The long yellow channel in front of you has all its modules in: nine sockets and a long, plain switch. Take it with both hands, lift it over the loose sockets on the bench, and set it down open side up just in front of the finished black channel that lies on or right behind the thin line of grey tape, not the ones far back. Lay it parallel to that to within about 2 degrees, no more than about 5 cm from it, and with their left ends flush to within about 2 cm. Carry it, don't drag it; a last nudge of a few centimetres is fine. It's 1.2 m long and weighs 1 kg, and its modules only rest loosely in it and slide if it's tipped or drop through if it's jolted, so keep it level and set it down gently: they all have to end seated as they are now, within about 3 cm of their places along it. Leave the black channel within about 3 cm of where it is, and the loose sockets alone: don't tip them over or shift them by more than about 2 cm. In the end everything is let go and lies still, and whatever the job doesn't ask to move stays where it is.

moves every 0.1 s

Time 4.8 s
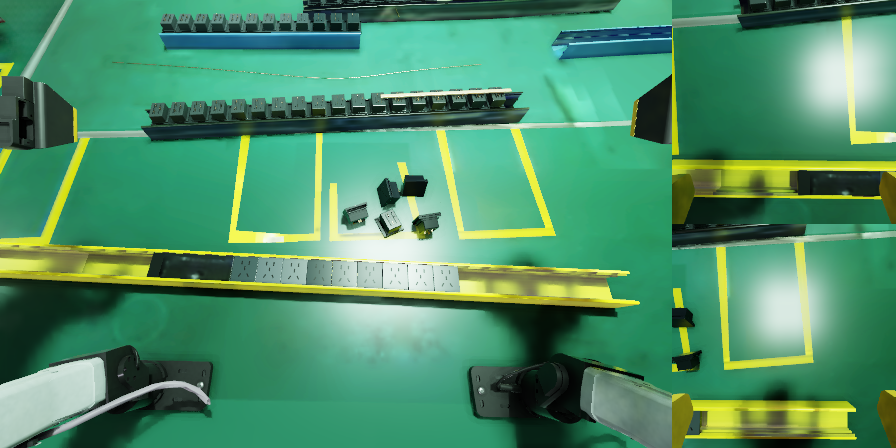C567 R593563305502586550600500496094 L415567306502590544600500496094

R497503498497493497500 L497503498498493498500
R495507496494487495500 L494506497497486497500
R490513493492481493500 L489513494495480495500
R485516491493477491500 L483519491493476495500
R480523486492476490500 L476526487493473494500
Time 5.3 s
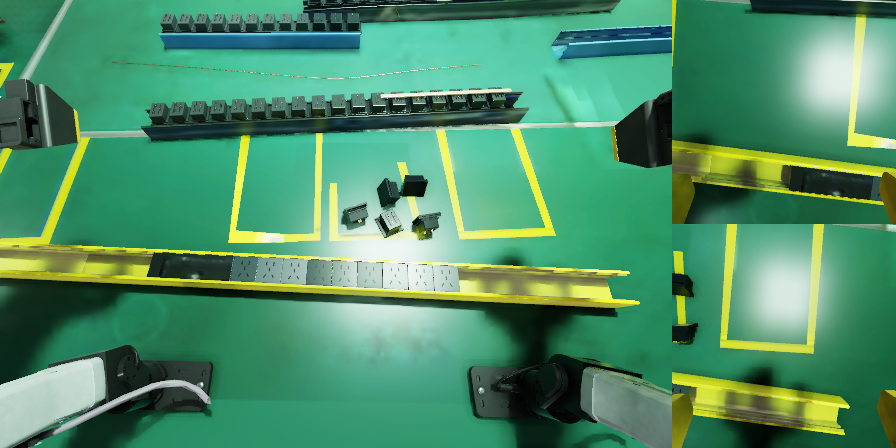C567 R589569303498591541599495515094 L412571304500592539599495513094

R478527482492475490500 L472529486494472495500
R486515485496483492500 L479520489497480497500
R487515486497484492500 L481517488498481497500
R484520485497482491500 L478520488498480497500
R487516488498485493500 L481517489498483498500
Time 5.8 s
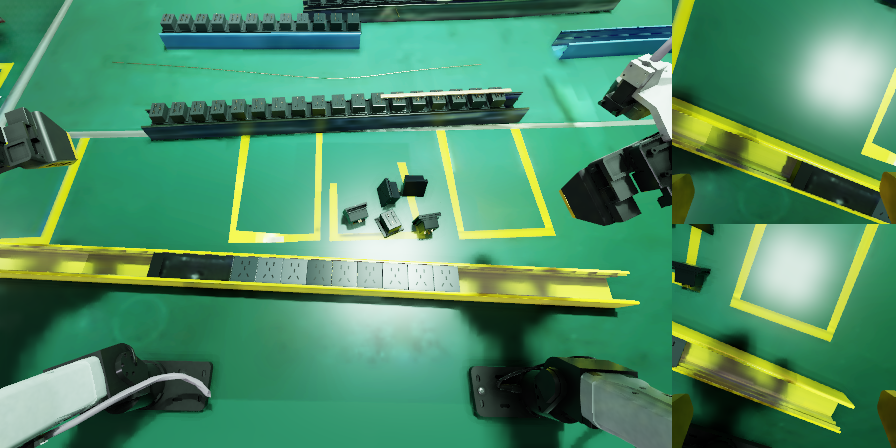C567 R581580296496595530591491541094 L403581300496595531592492538094

R487517488497485493500 L481520489497482497500
R485520488497483492500 L478522488497480497500
R488517490498486493500 L482519489498483498500
R488518489498485493500 L481520488497482498500
R485521488497483492500 L478523488497480497500
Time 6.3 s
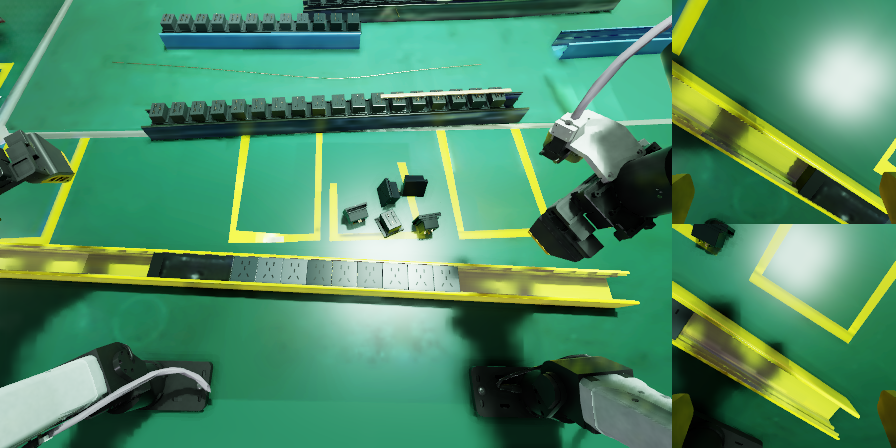C567 R574589291498598521580489559094 L396590296494597525582490557094

R488516489498486493500 L481519489497482498500
R488518490498485493500 L481522488496482497500
R486521489498484492500 L478526488496480496500
R488517490498486494500 L481523489496483497500
R488519490497486493500 L482526488495482496500
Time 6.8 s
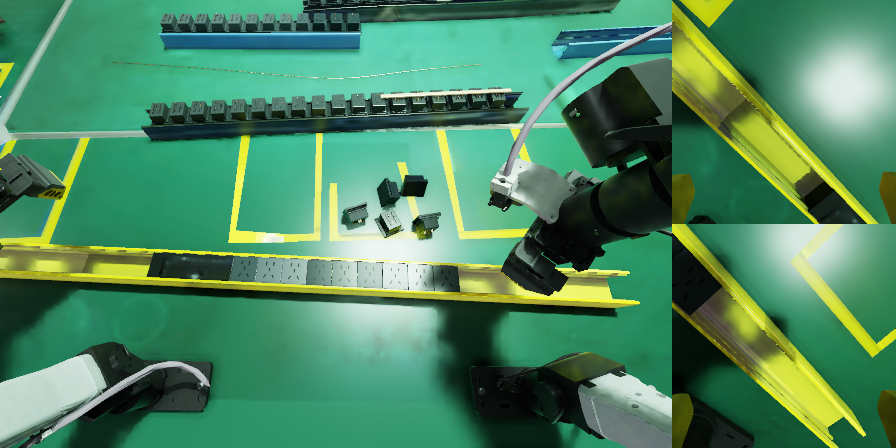C567 R568599285502599513564488576094 L389599292493598520567490574094

R486523490497483493500 L479528488495479496500
R489519491497486494500 L483523489495483497500
R490521492496486493500 L484525489495482497500
R489524494496484493500 L484526490495480497500
R492521494496486494500 L486523490495483497500
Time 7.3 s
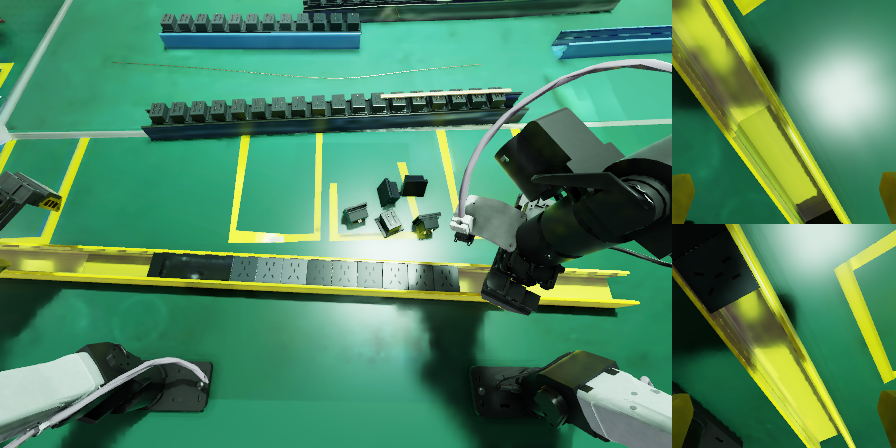C567 R562609281507599507546490588094 L383608289495599513549491586094

R494520495496487494500 L489523490495483497500
R494518497497487494500 L489520492496483498500
R494519496496486494500 L490521491496483497500
R496514497497489495500 L492518492496486498500
R497511499498489496500 L493515493496486498500
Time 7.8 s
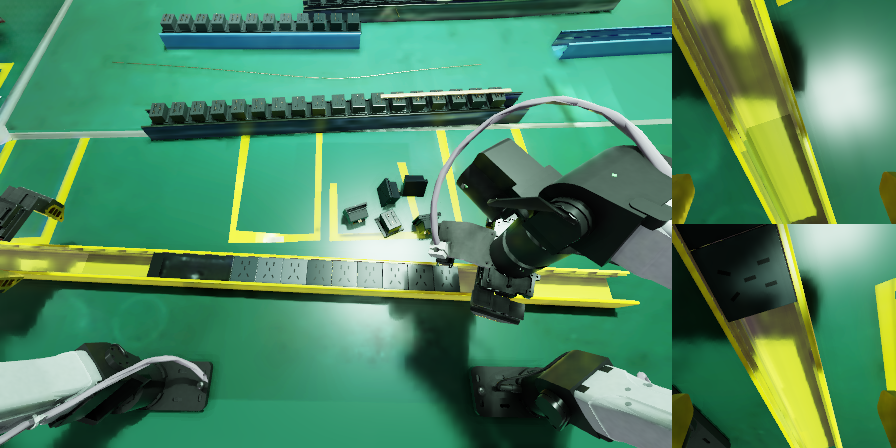C567 R560616278512599502532494595094 L380615288497600509534493594094

R497510500498489496500 L494513493496486498500
R497510499497489495500 L493513493496486498500
R497509499497489495500 L494512493496487499500
R498508500498490496500 L494511494496488499500
R498508500497487495500 L495511494495485498500
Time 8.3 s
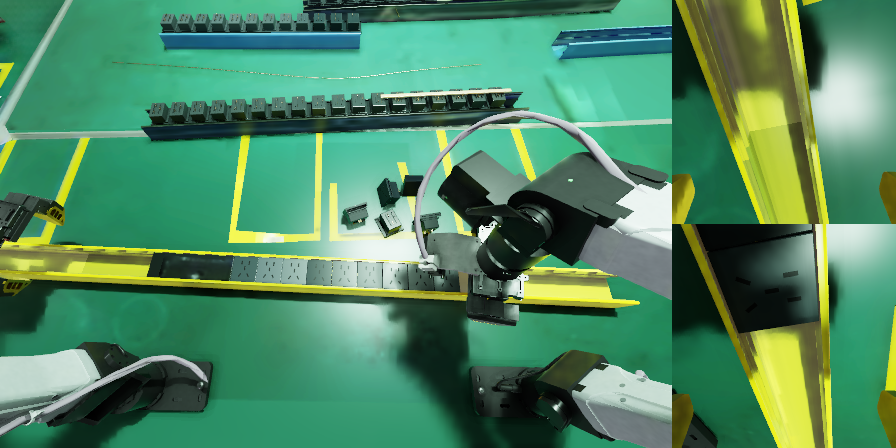C567 R559620277517599498520498598094 L379619287499600505522495598094

R498508500495483494500 L494511494494481497500
R499506500496486495500 L494507495496484498500
R499502502499491497500 L494502496497488500500
R499499503501495499500 L493498498499493502500
R499499503502497499500 L494498499499495502500
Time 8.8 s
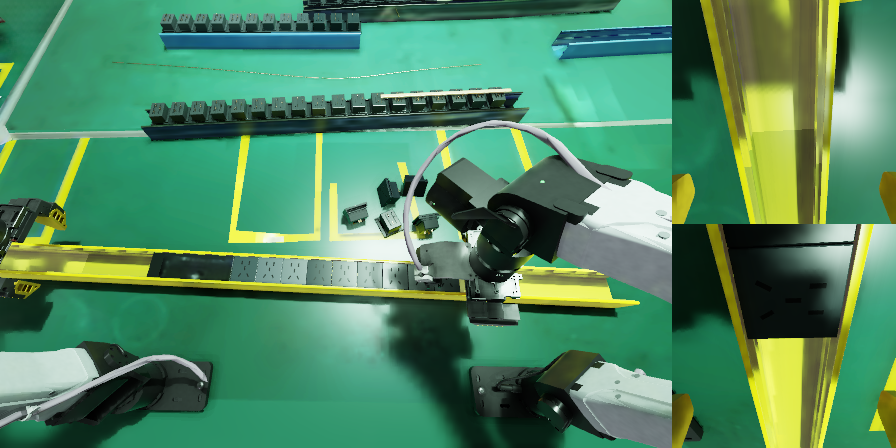C567 R558622276521598496509502600094 L379622286502600501509499600094

R499499503502497499500 L494498498499496502500
R499499503 L494498498499497502500
R499499502 L494498499
R499499502 L496498500
R499499502 L498499500
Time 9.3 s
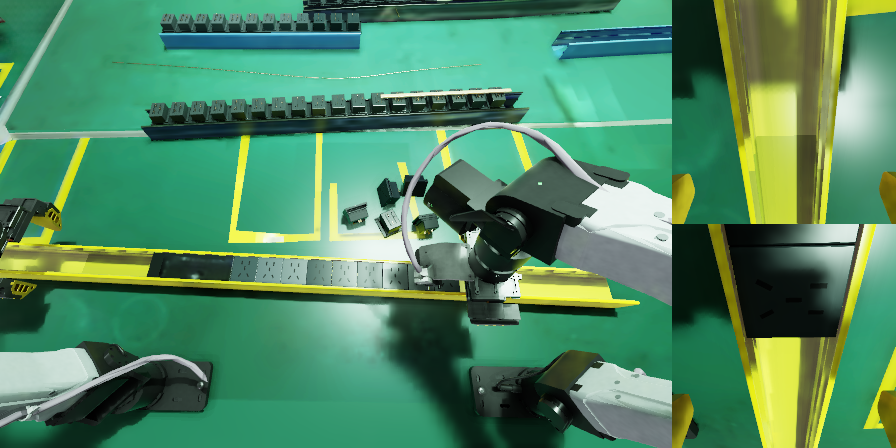C567 R559621277522597497506501600094 L377621285500600501507499600094

R499499502
hold
hold
R499505502 L500505500
R499510502 L499510500
R500516500 L500516499
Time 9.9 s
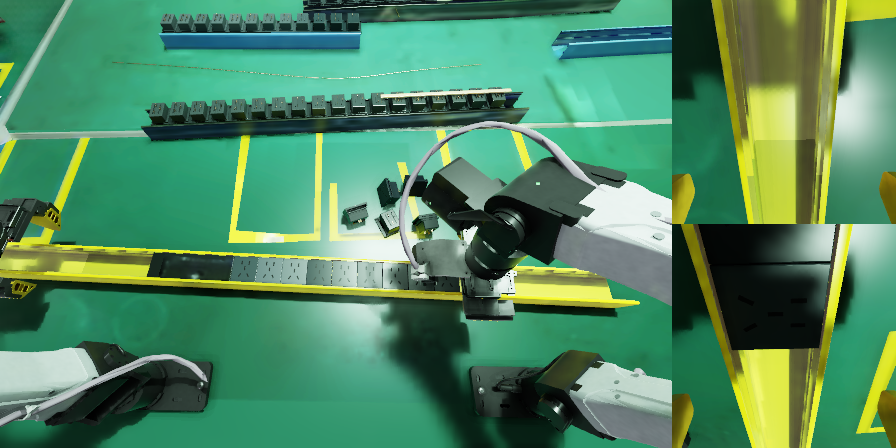C567 R557623279521598500506499600094 L376622286499600501506499600094

R503519496497500498500 L502520498
R504518495497500498500 L506521495498500497500
R505515495497500498500 L507519494498500497500
R505513495 L506517495
R505512495 L506516495
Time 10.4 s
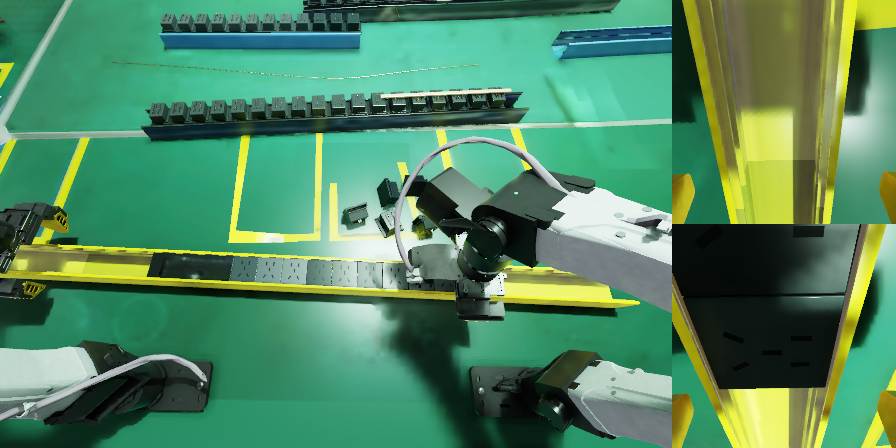C567 R557628279521598499506499600094 L375627286499600501506499600094

R505511495 L506515495
R505511495 L507515494
R505512495 L507515495
R505509495 L507512495
R505506495 L507509495
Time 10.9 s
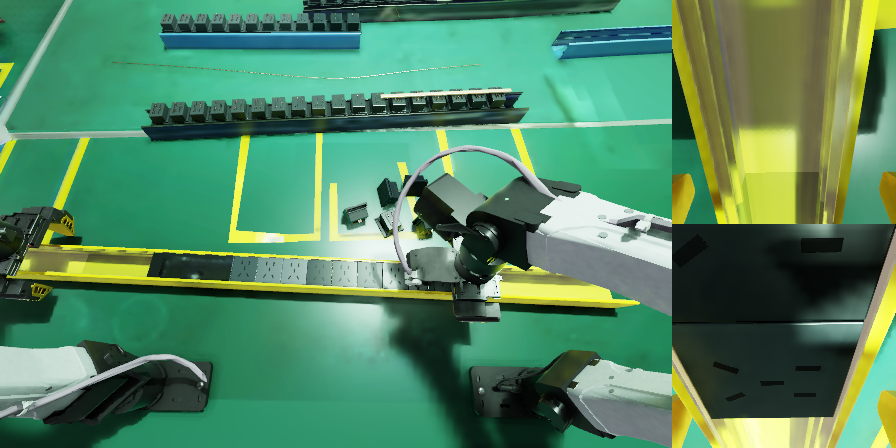C567 R557631279521598499506500600094 L375630286499600501506499600094

R504504495 L506507495
R504504495 L506507495
R504504495 L506507496
R503503497 L506507496
R502502498 L505505497
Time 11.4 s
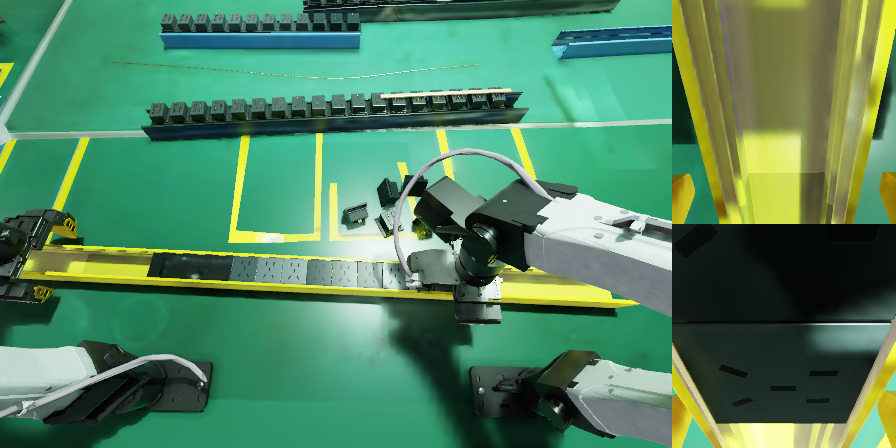C567 R558632278522597498506501600094 L376631285500600500506500600094

R502501499 L504503498
L502502500
hold
hold
hold
hold
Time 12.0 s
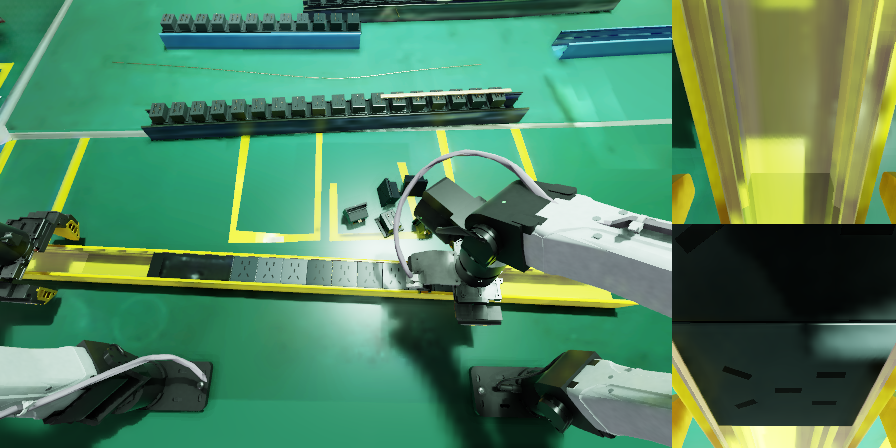C567 R558632277523597497506501600094 L377632285501600500506500600094

R500500500500500501460 L501500501500500500460
R500500500500500501460 L501500500500500500460
R500499500500501501467 L501500500500500500467
R499499500500501501485 L501500498499500500485
R499499500500500501485 L501500498499500500486
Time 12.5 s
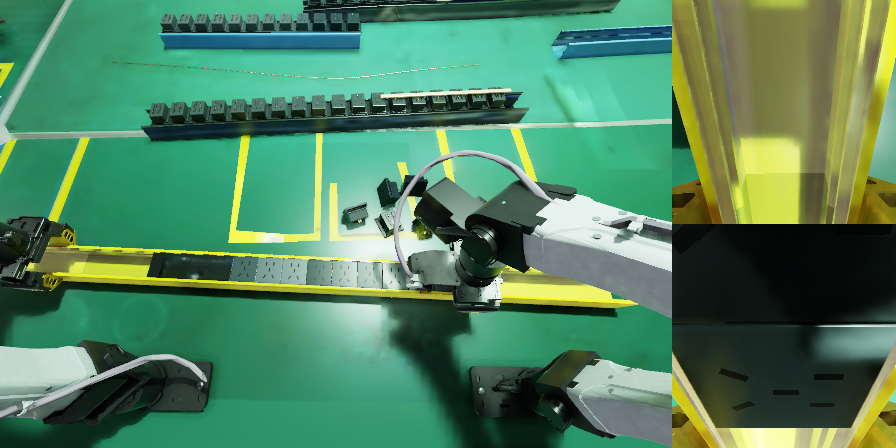C567 R558632278523597498505501600056 L377632286501600501506499600055

R499499500500500501485 L501500498499500500486
R499495500 L501496498
R499491500 L500492499
R498479501 L499480500
R498468501 L499469500
R497457506503501502490 L497457505
R493452513507501503490 L493449513507500503490
R493456516509501503490 L493450515509500504490
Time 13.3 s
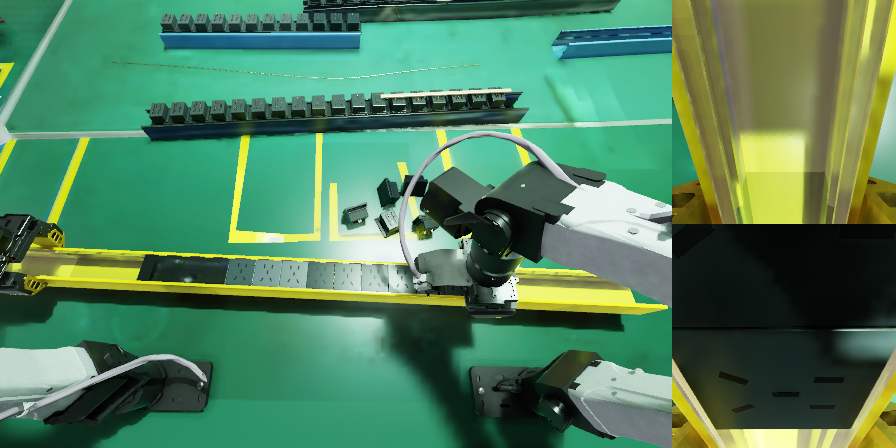C567 R559623274524597491505508600056 L378624282503600493506507600055

R494462515509501503490 L494457513509501504490
R494473513508501503490 L495469512508501504490
R495479512508501503490 L495476511508501504490
R495483512507501503490 L495479511507501504490
R495483512507501503490 L495480510507501504490
R495483511507501503490 L495480510507500504490
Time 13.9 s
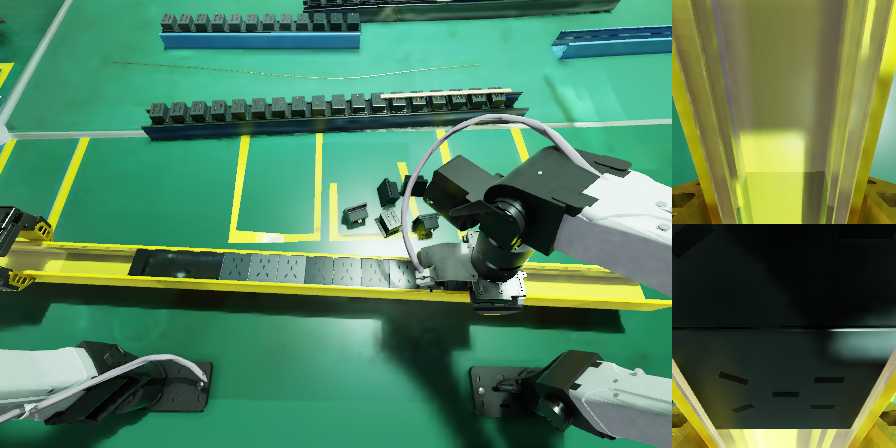C567 R559619275524597492505507600056 L378619283503600494506505600055

R495483511507501503490 L495480510507500504490
R495486510507501503490 L495483509507501504490
R495491506504501503490 L496488506504501503490
R495495502502501503490 L496494502
R496498500 L497498500
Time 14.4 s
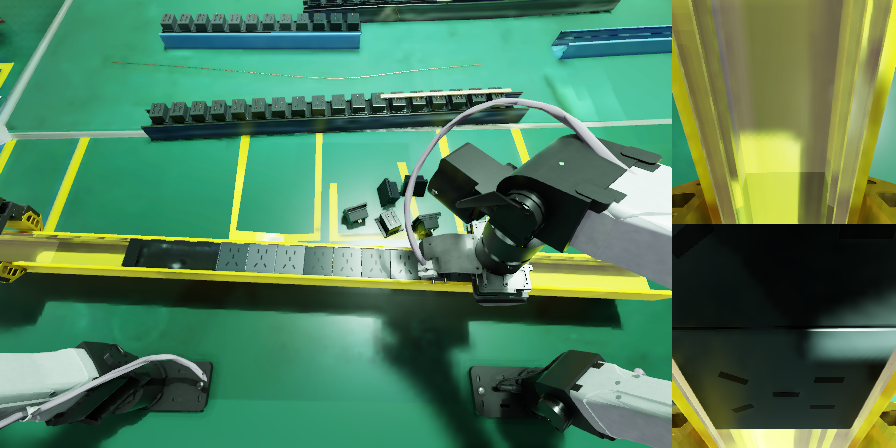C567 R559615278524597498505500600056 L377615286502600501506499600055

R496499500 L497500499
R496499500 L498500499
R496499500 L498500499
R497499500 L498500498
R497499500 L498500498
R497499500 L498501498
R497500500 L498501498
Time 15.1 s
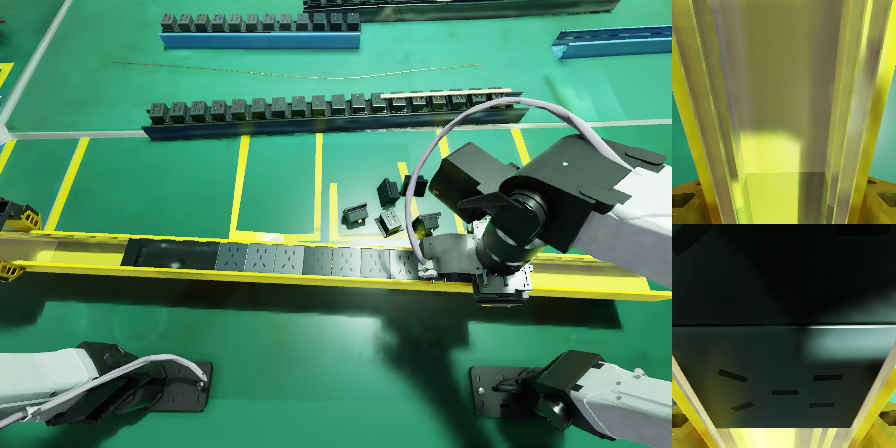C567 R558615278523597498506500600055 L377614286502600501506499600055

R498500500 L499501498
L499501498
L499501498
L499501498
hold
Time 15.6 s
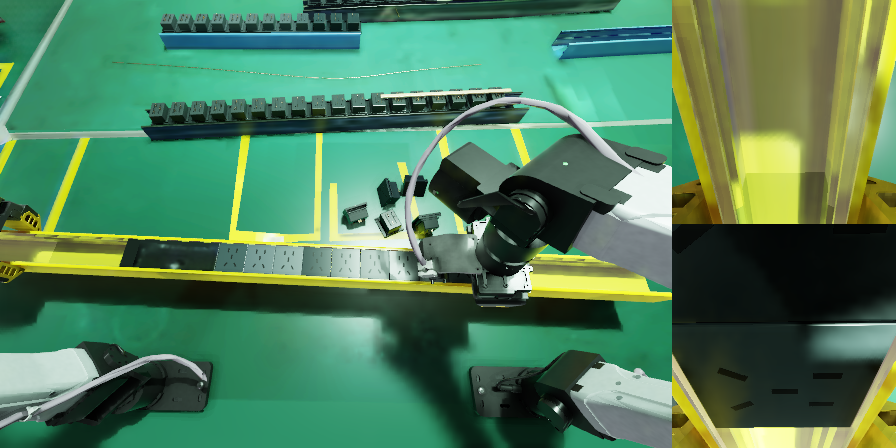C567 R558615278522597498506501600055 L377614285501600500506500600055

R504500506 L505501503
R509500512 L509501508500500500490
R518500522500498499490 L518501515
R526502529 L526501523500499500490
R523503525499498497490 L522501519
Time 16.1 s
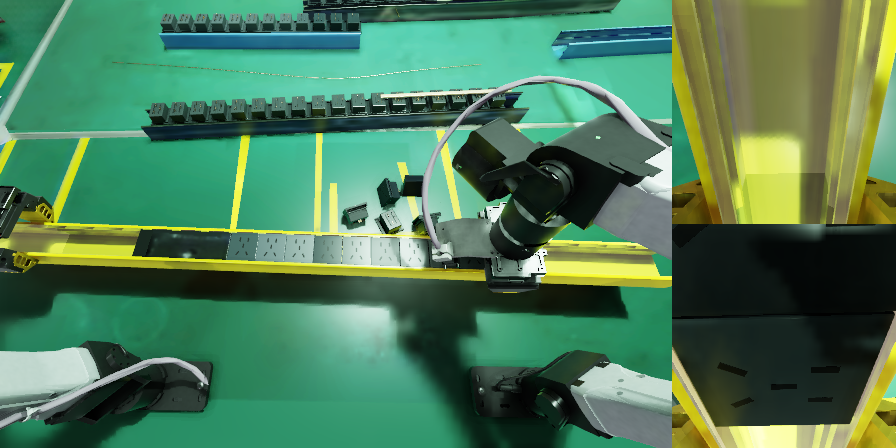C567 R563613284520598498506501600055 L382614290501600500505500600055

R523505528499497497490 L523501520
R525506531499497497490 L525501522500498500490
R530506535499497497490 L529501527
R522506526499498497490 L522502521
R522507525498498497490 L523504521
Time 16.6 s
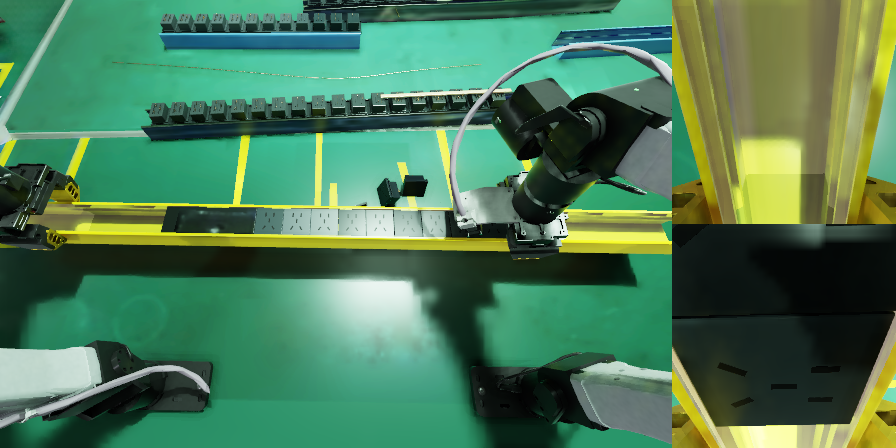C567 R572613295520598500504499600055 L391613298499600502503499600055

R525508526497498497490 L526507522498499498490
R531509532497498497490 L532507527
R524508524497498497490 L525507520
R524508523497498497490 L525507520
R526509525497498497490 L527507522498499498490
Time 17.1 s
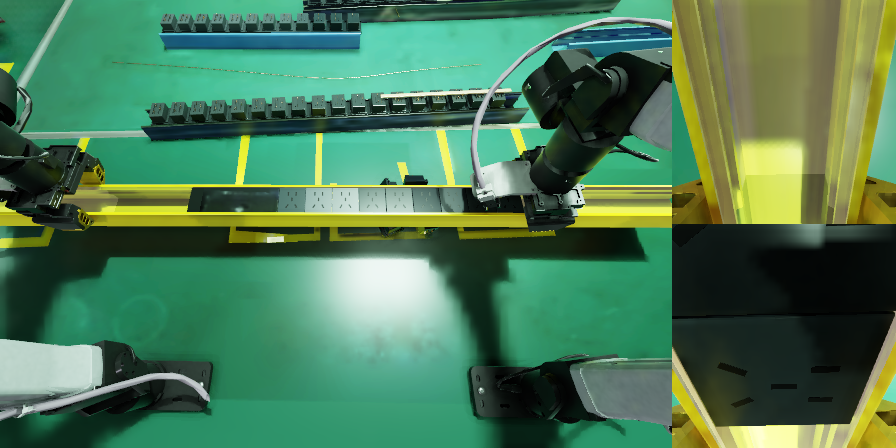C567 R581613307520598501503499600055 L399613307499600502501498600055

R531509531497498498490 L533507526498499498490
R524509522496498498490 L526507519498499498490
R524510521496498498490 L525507518498499498490
R525510523496498498490 L527507521497499498490
R530511528496498498490 L532507525497499498490
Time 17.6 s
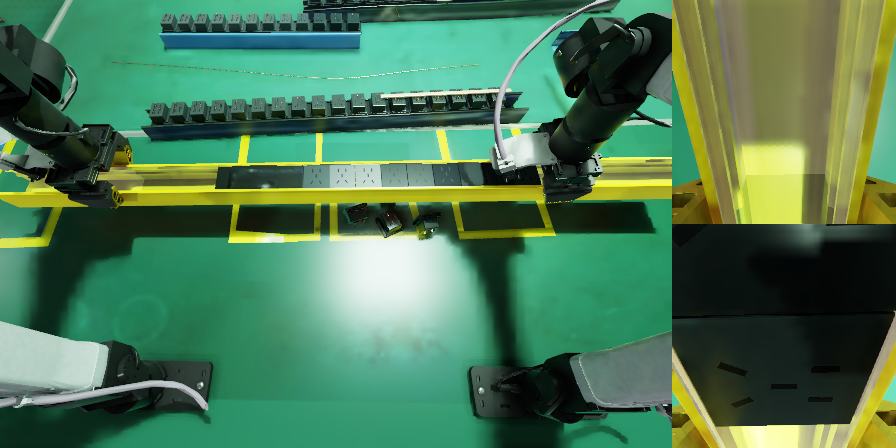C567 R591612319520598502501498600055 L409613317499600503500497600055

R524512519495498498490 L526508518497499498490
R524512519495498498490 L526508516497499498490
R526512521495498498490 L528507518497499498490
R531512527495498498490 L533508524497499498490
R525513517494499498490 L527509516496499498490
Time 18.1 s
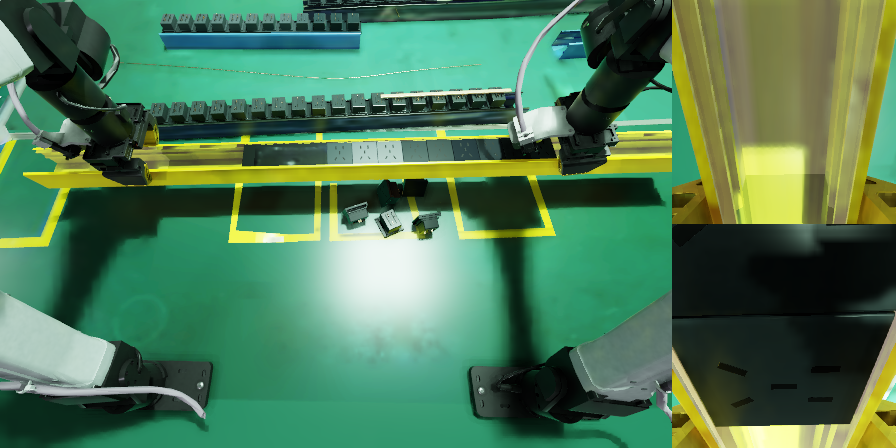C567 R600612332520598504499496600055 L419612326498600504498496600055

R524513517494499498490 L527510514495499498490
R526513519494499498490 L529509516495499498490
R531513526495498498490 L534509523496499498490
R525514517495499498490 L528510516497500498490
R525516516495499498490 L528512513496499498490
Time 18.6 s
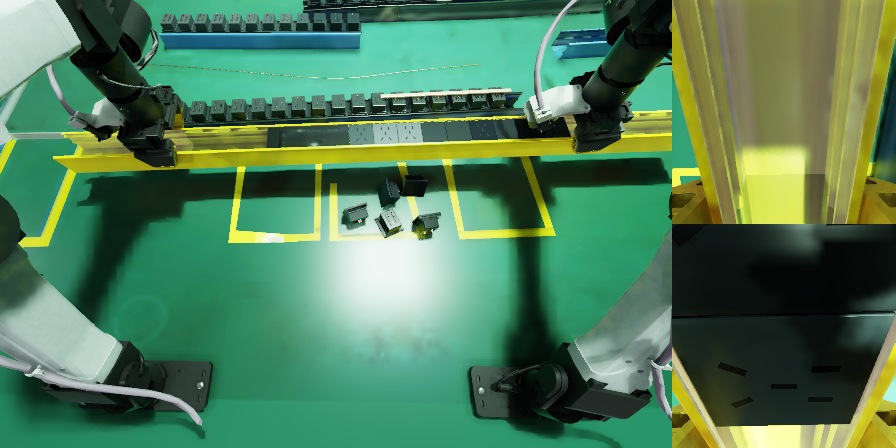C567 R609612343519598504498497600055 L428612334498600504497496600055

R526516519494498498490 L529513515495499498490
R527517520495499498490 L530514518496499498490
R528523520495499498490 L531520517496499498490
R528527520494498498490 L531523515495499498490
R526532519494498498490 L529529514495499498490
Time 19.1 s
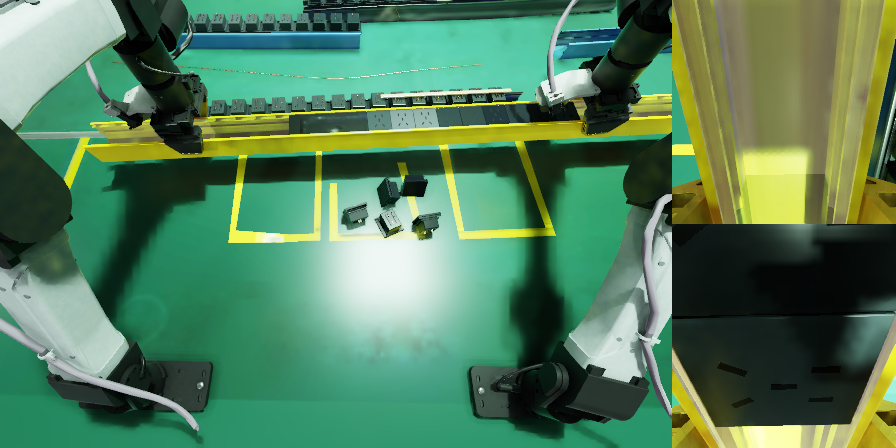C567 R618615354520598504497496600055 L437615343498600504496496600055

R524537514494499498490 L527533512495500498490
R517531506494499498490 L520528505495500498490
R512529503495499498490 L515527502496500498490
R510526501496499498490 L513526502497500498490
R509524499495499498490 L512525500496500498490
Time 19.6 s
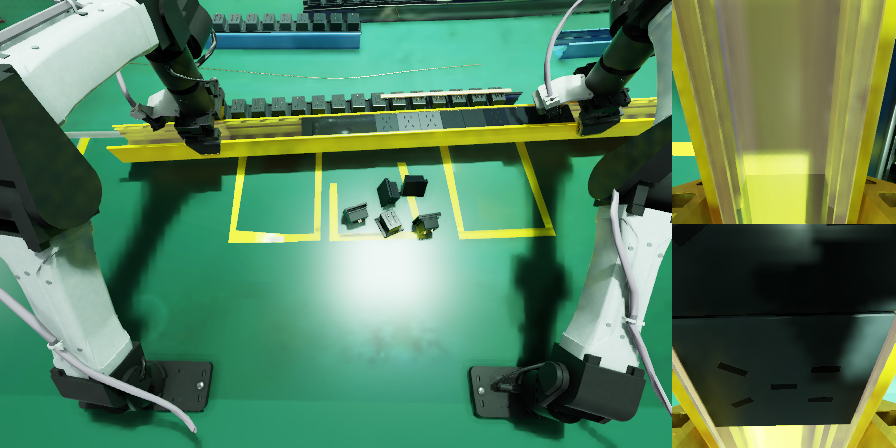C567 R622622359519598504496496600055 L441621347498600504495496600055

R509528495494499498490 L512528496495500498490
R507531493493499498490 L510529492494500498490
R506528490492499498490 L509530491493500497490
R507513486492500497490 L510525490493501496490
R507507487494500496490 L511523493495501495490
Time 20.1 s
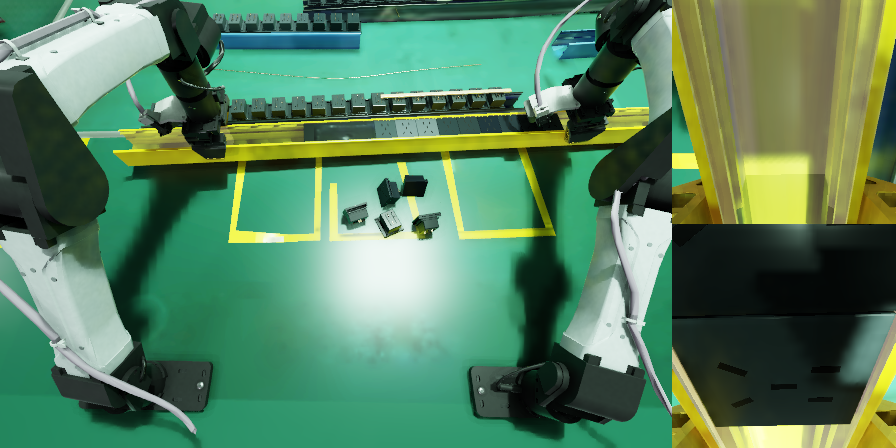C567 R622630360517598504495497600055 L441626348496600503494497600055

R507510489495500496490 L510524493495501495490
R507510487494500496490 L510523493495501496490
R507507486494500496490 L510521492495501495490
R507509486494500497490 L510522492495501495490
R506508485493500497490 L510521491494501496490
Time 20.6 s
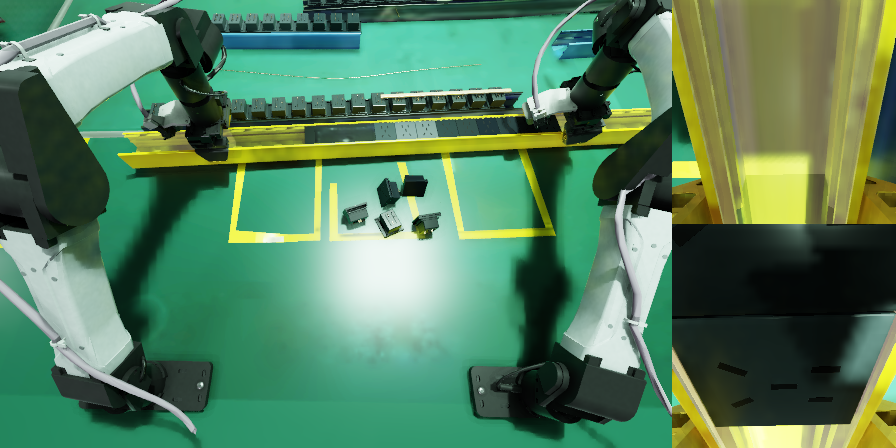C567 R623631361518598505495496600055 L442628348496600504494496600055

R506508485493500497490 L509518491494501496490
R506507485493500497490 L509517491494501496490
R506507485493500497490 L509517491494501496490
R506507485493500497490 L509517491494501496490
R506507485493500497490 L509518491494501496490
R506507487494500497490 L509516492495501496490
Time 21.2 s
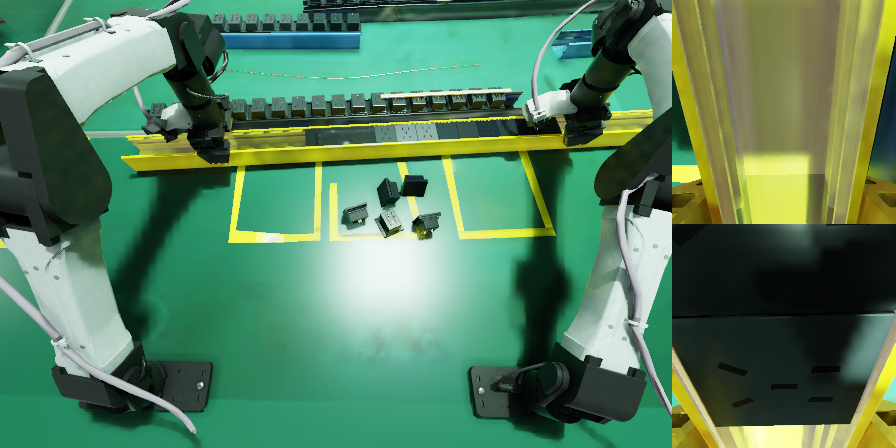C567 R623632360519598502496498600055 L442631347497600502495498600055

R505505491496500498490 L508511493496501497490
R503503494497500498490 L506504496498500497490
R503503495 L506503497
R503503496 L505503497
R503502496498500499534 L505503497499500498525
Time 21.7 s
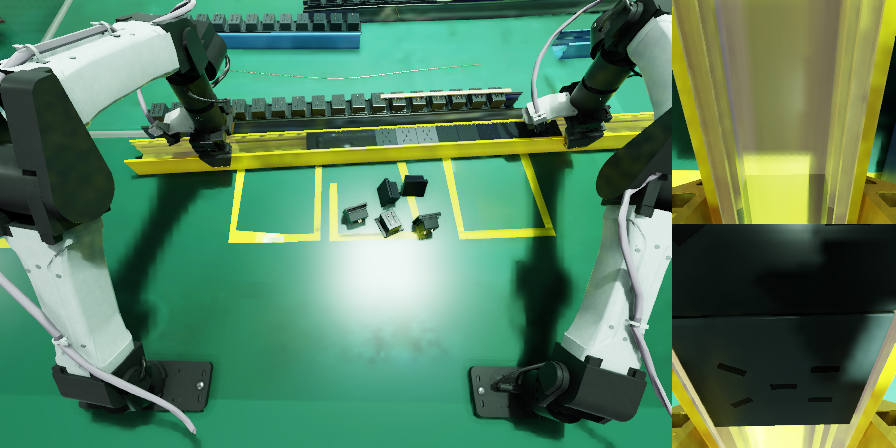C567 R623632359519598501496499600061 L442632347498600500495499600059

R503502496498500499534 L505503497499500498525
R502503497498499499522 L504502498499500499516
R499508498
R496510498497499501500 L495500502
R496509499 L494500502
